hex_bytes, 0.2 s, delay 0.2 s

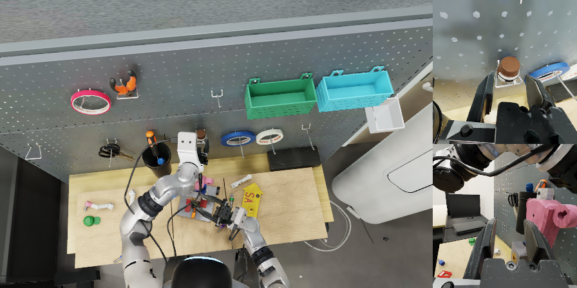R -40 974 191, -86 -34 37, 39 1 92, 34. L -43 927 368, 19 46 87, 98 1 -22, 40. Camera 1257, 1 93 36, 100 -1 0

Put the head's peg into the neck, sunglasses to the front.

80080080080080080098A8057FD8178008097FB81B
